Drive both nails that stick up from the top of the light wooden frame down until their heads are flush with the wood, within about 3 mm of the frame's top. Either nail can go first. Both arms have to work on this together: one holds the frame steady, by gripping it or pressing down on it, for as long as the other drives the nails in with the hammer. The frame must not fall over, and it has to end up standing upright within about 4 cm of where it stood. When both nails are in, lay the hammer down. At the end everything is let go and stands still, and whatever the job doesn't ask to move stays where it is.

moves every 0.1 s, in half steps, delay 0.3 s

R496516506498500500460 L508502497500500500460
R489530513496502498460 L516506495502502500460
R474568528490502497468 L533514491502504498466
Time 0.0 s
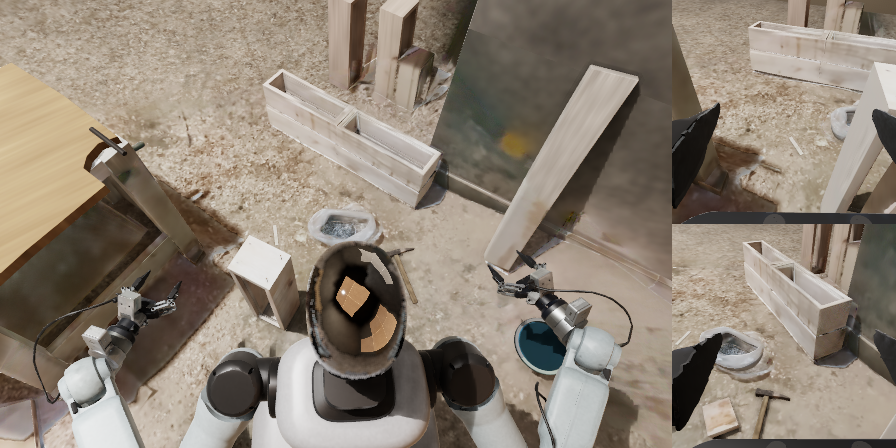C562 R612748359458526587590497544093e600743215 L386750348530527592595498470093e413733203

R458596541486502495487 L547518486502504498484
R452608546484502497500 L558520483504504498495
R450606548484502497500 L562520481504506498500
R450610548484502497500 L560520483504506498500
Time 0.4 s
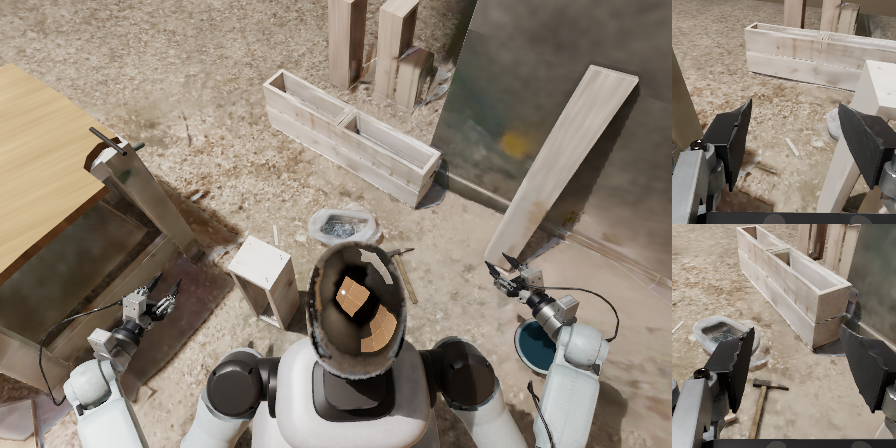C562 R610759363461532586591497542054e600744216 L390752347531526592595498469054e416734202

R448612548484502497500 L555518485504506498500
R452614548482502495500 L558520483504506498500
R452614550482502495500 L560520481504506498500
R452614550484502497500 L560520481504506496500
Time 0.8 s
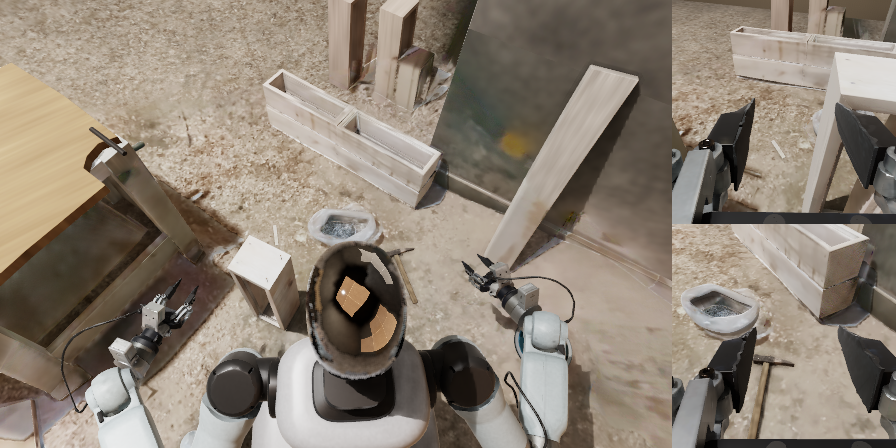C562 R601782372465543583592499539052e604748222 L401756343534523591594498466051e425734199

R452616550484502497500 L560520483504506496500e528476482
R456614548482504496500 L558520483504504498500e520468482
R456610548482504495500 L556520483502504498500
R456612550484502495500e499542580 L556520483504506498500
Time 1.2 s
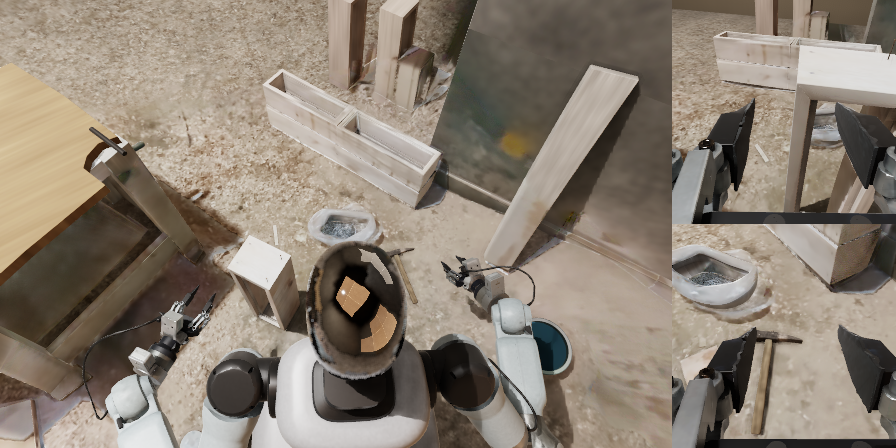C562 R592806382469555578593500537052e607756233 L412760340538519591592498462051e433734196

R452616550484504497500e493544584 L558520483504506498500e511470487
R456622548482504495500 L560520481504504496500e501458484
R454620548482504495500 L562522481504506496500
R456620548482504496500 L558522483504506498500
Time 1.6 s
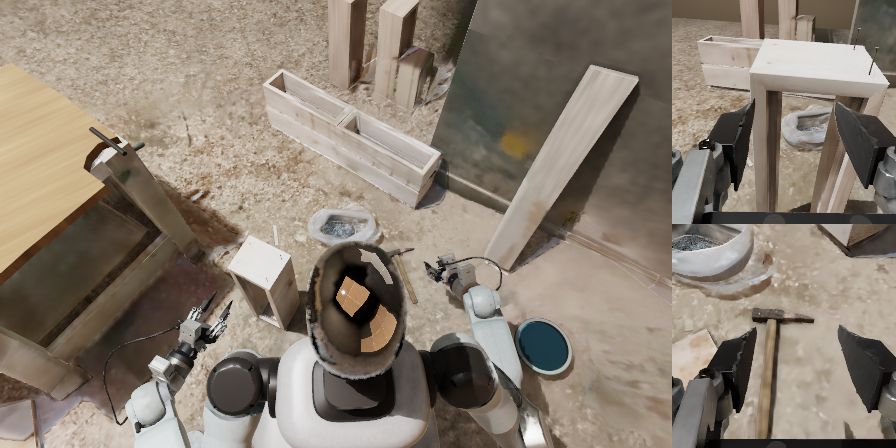C562 R583833393475566570594500534052e605767251 L425765336541515590591499459051e438729193

R456618550482504496500 L554518482504504498500e491468491
R462604545484504495500 L550514484502504496500e475458492
R465590537486504497500 L550518482500506498500
R478564524490502497500 L533512491
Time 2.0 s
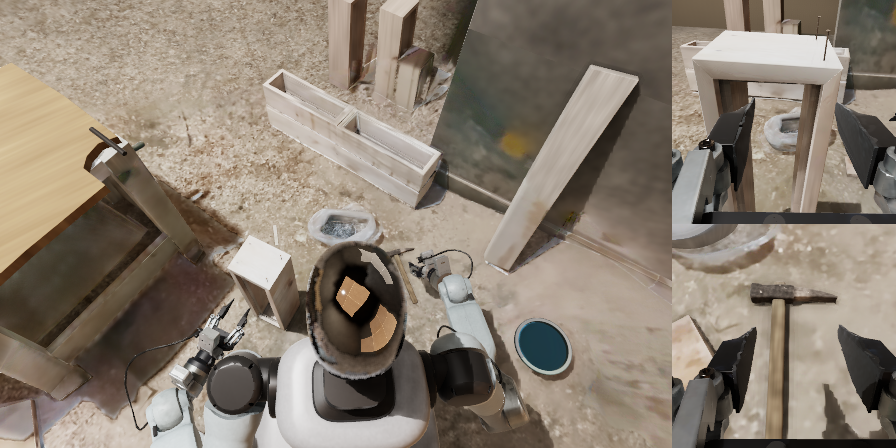C562 R575854401479574563595500531052e599774265 L435768333544512589590500456051e439725191

R487542517492502497500 L518506496e474478500
R495520512 L510500499e468478501
R495504508e505498512 L508502497
Re510496505
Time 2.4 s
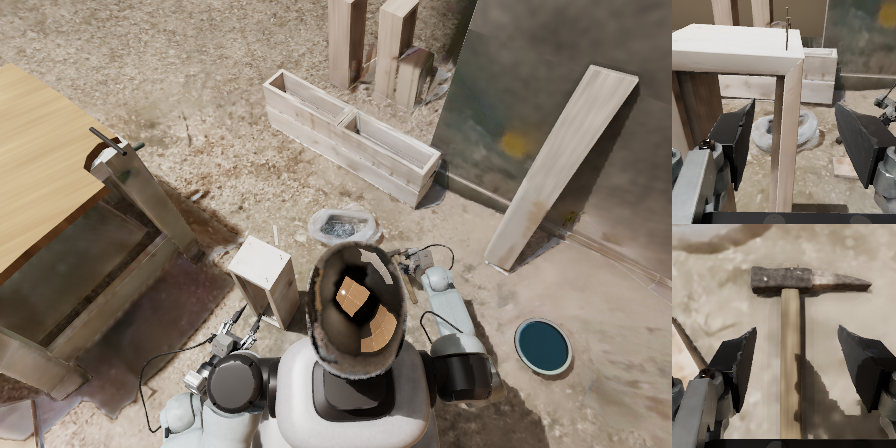C562 R570870408482580557596501529052e592779279 L442771330546511588589500454051e438720190

R502498504
R502496504
R502496504
R500498504
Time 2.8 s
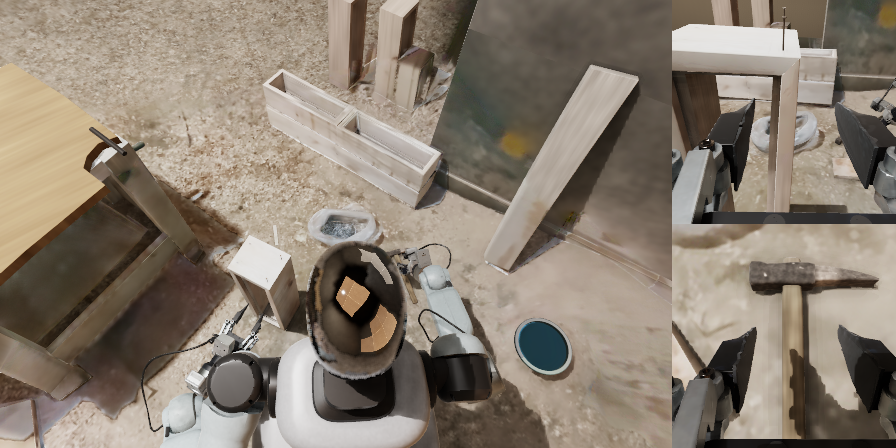C562 R569872408483581556596501529052e591779281 L443771330546511588589500454051e434717190

R500498504
hold
hold
hold
R498516506500500500485 L505508512502502498500
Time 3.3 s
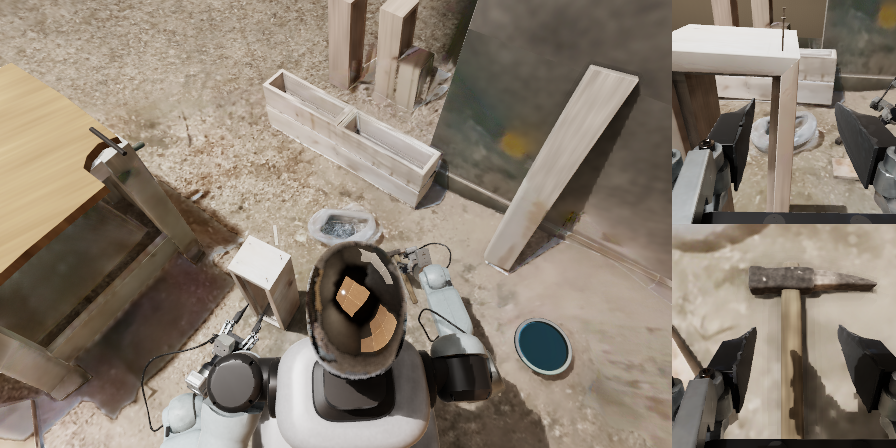C562 R569871409483581556596501529052e591779281 L444771330546511588589500454051e434717190

R495532512500500500485 L508516525
R486558521500500500489 L512528543
R482574527 L519534556e457554529
R482574527 L527522562e455554532
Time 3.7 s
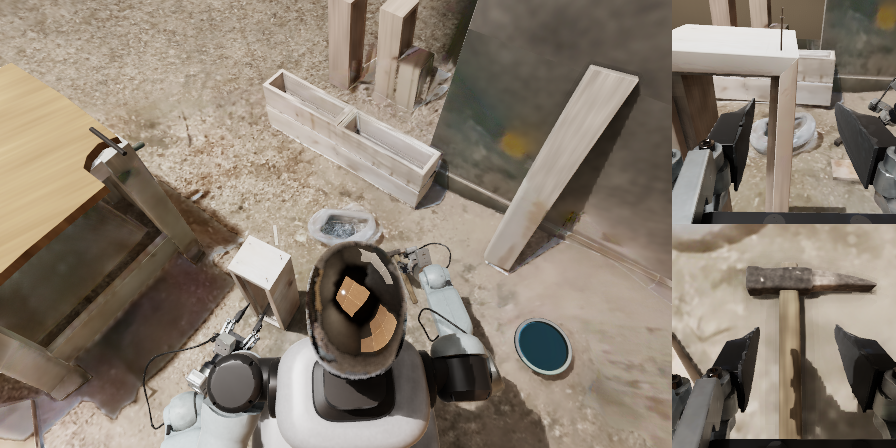C562 R569873410483580557596500529045e591779283 L444772331547510588588500453051e433720191

R488566527 L533514561
R490544521 L531506557
R493530511 L530500553
R496516504 L521500536
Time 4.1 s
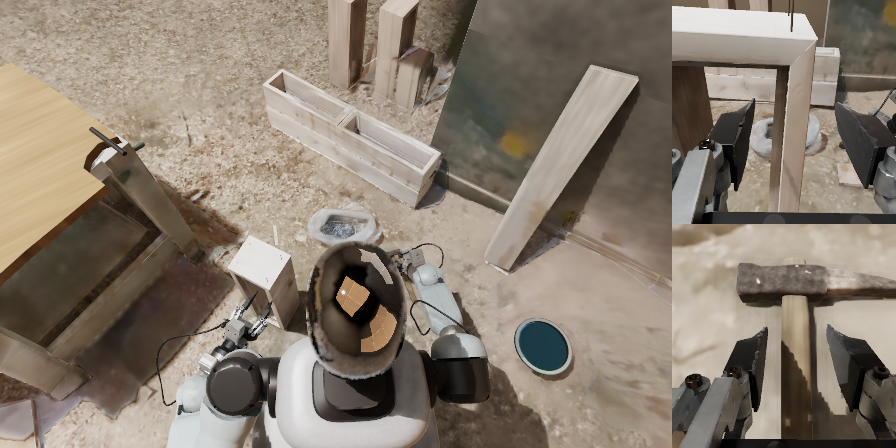C562 R566885416483580558596500529038e585780293 L449778343547511588588500453051e427730196

R494506499 L514498523
R495506494 L505500510
R495506494e508496503 L502498504
R495506494e508496503
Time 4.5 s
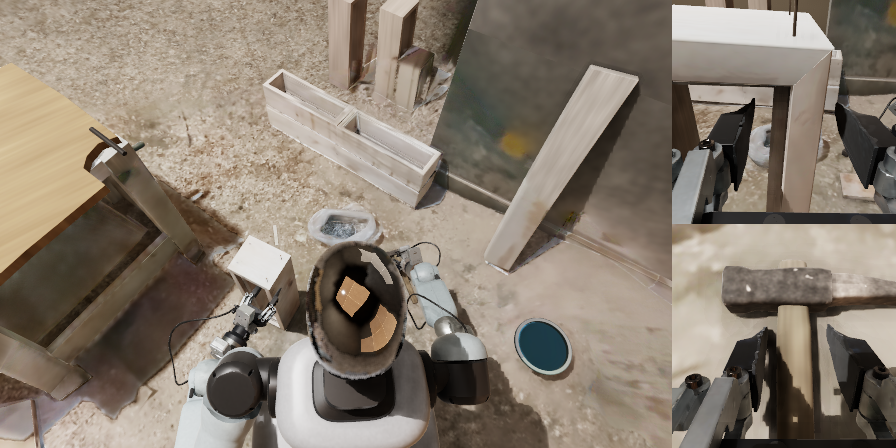C562 R566890419483580557596500528038e582780300 L453779352547510588588499453051e425739201

R497506494
R499504494
R499504494
R499504494
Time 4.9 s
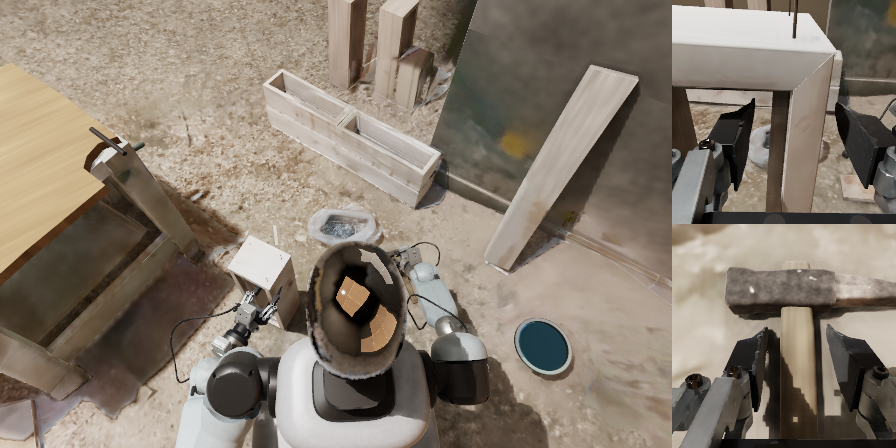C562 R565890419483580557596500529038e583780300 L454779352547510588588499453051e425740201

R499504494
R498504496
R498504496
R498504496
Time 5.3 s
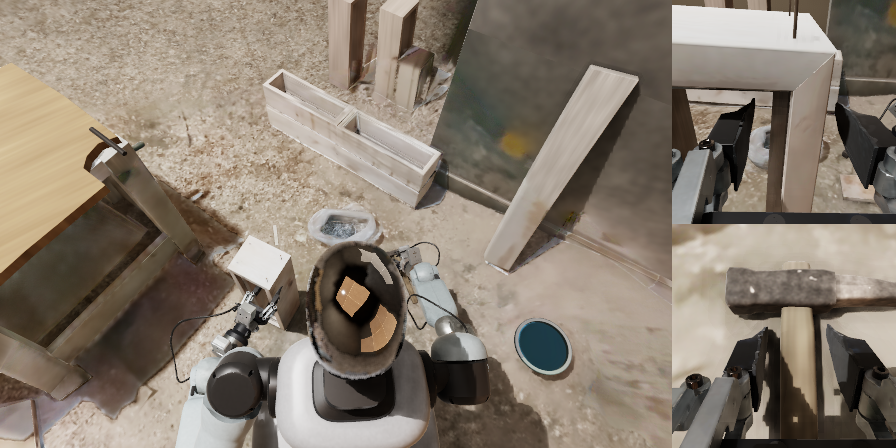C562 R565890419483580557596500529038e583780300 L454779352547510588588499453051e425740201

R498504496
R498504496
R499506492498498500491 L498500498500500500487
R497508490496498502491 L496500496500500500487
R499508490496500500466 L496500498500500500460
R505508492498500500470 L498500498500500500460
R503506492498500500481 L500500498500500502469
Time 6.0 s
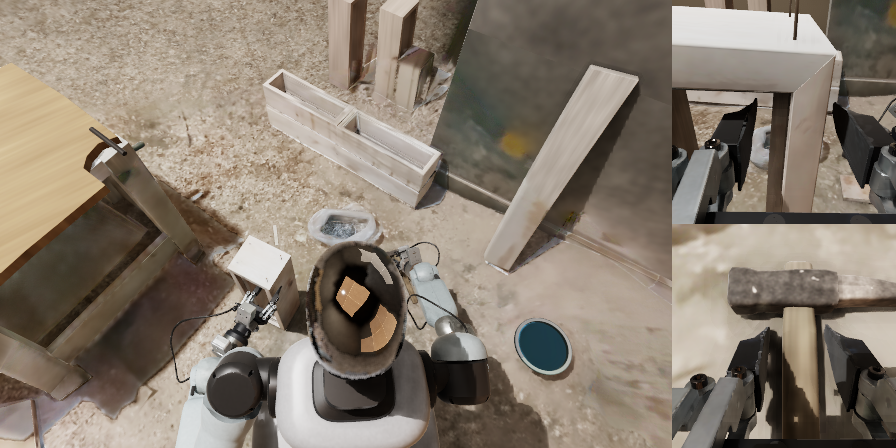C562 R565890419482580557596501529033e583779300 L454779352547510588588499453045e425740201

R503506492498500500482 L500500498500500502474
R503506492498500500482 L498500498500500500474
R503506492 L498500500500500500474
R503506492
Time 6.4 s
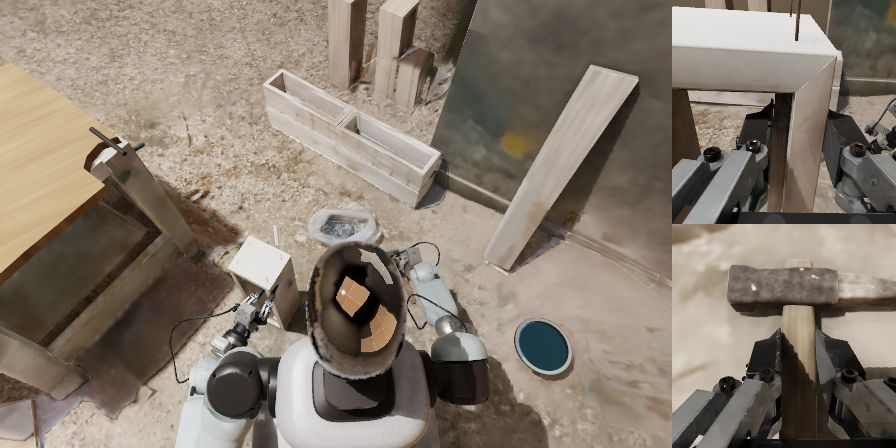C562 R565890419482580556596501529020e583779300 L454779352547510588588500453026e425740201

R502506494
R502496494
R502484494
R498450496502498498490
R494416505506498499490
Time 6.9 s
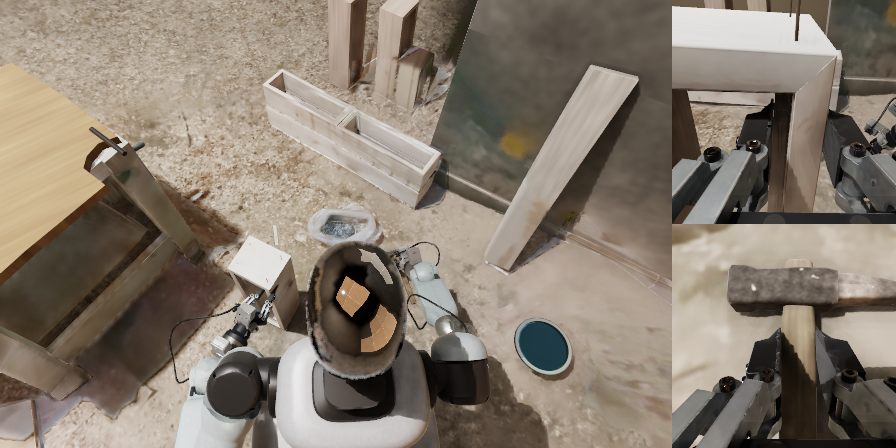C562 R565890419482581556596501529020e583779300 L454779352547510588588500453026e425740201

R475378516520490498490
R458358517530482497490
R442360501537476493490 Le490494501
R432362496541472489490 Le490494501
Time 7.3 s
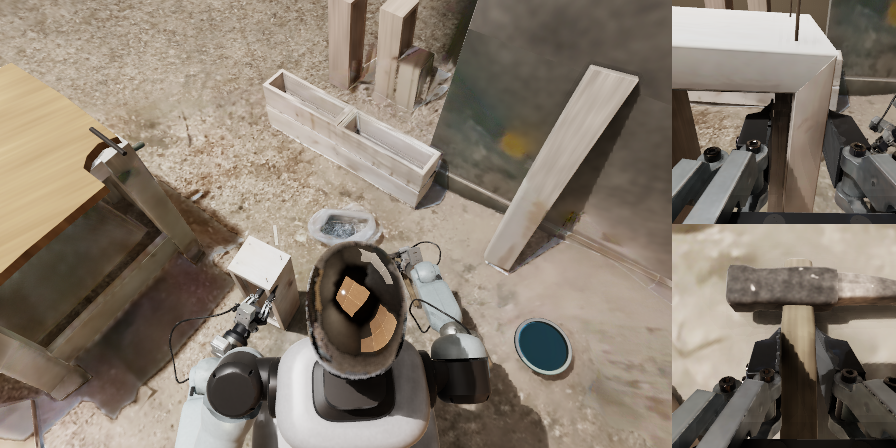C562 R565882415483582555595499531020e587779293 L454779352547510588588500453026e425740201

R422362491543470490490
R423362489543470490490
R425362488543470490490
R423362487543470492490
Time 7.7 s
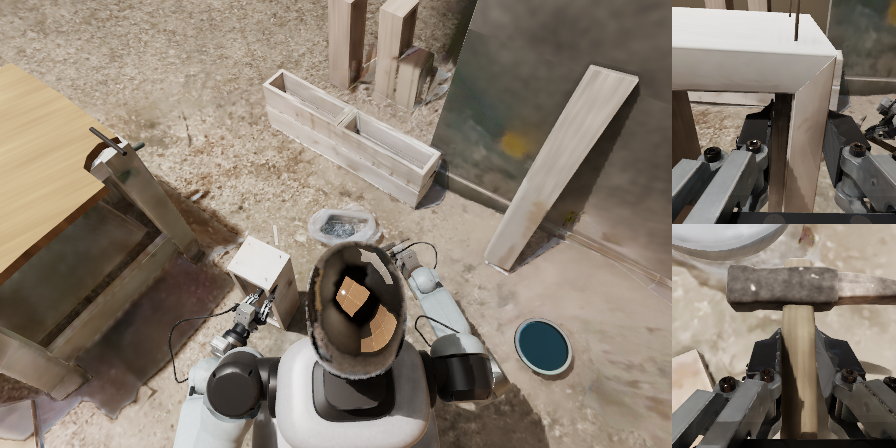C562 R555858413478569569588483544020e596777279 L453779352547510588588500453026e424739201

R423358485543468492490
R423358483543468490490
R423358483543470490490
R421360481541470491490
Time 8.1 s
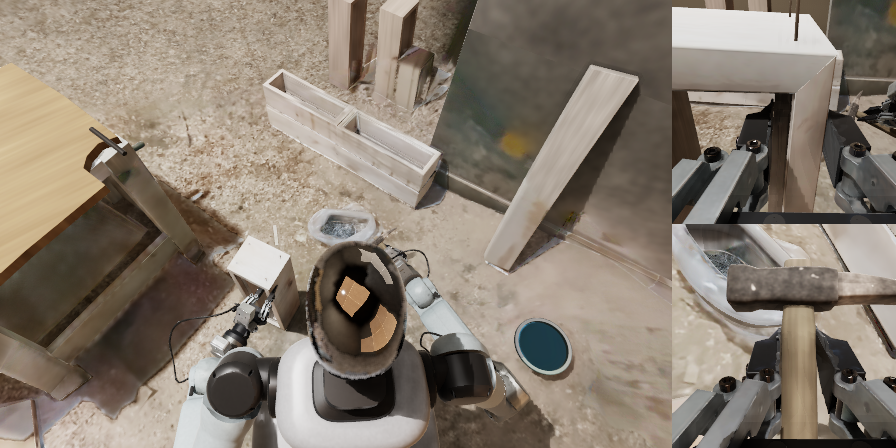C562 R540831409466548581573459555020e605772270 L453779352547510588588500453026e424739201

R423362480541468491490
R425362480541468491490e520484502
R427360480541470489490e516488505
R429358480543472492490
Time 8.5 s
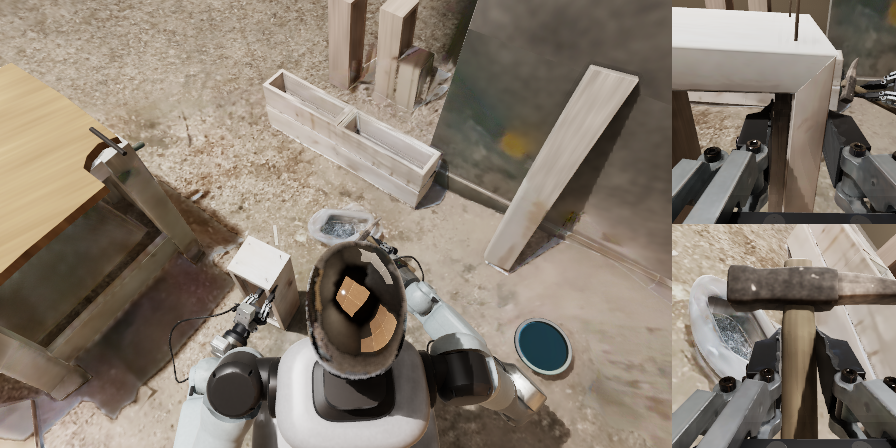C562 R526807404452530583556437554020e611767269 L453779352547510588588500453026e424739201

R428358478543470492490
R425354482543468492490
R425350480543468492490
R426350478545468490490
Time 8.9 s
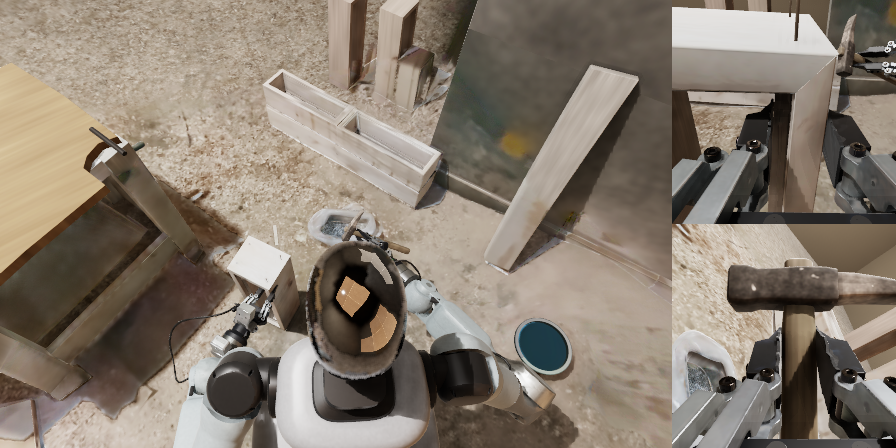C562 R512785400438513577538419545020e615764272 L453779352547510588588500453026e424739201

R426352474545468490490e498500550
R428354474543468492490e491506555
R421368461541472493490
R412380446539474493490
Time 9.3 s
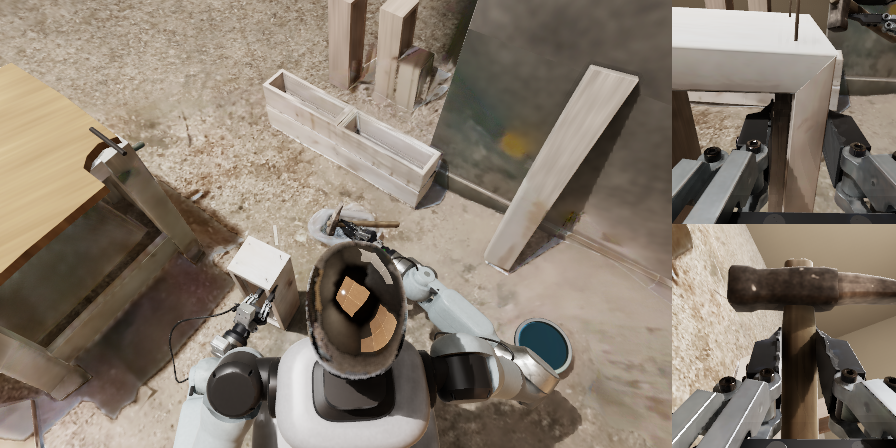C562 R500764396424502565523407529020e618762279 L453779352547510588588500453026e424739201

R398418419531474495490
R397442407526480496490
R405466408518484500490e455536504
R417468415516486501490e454534498
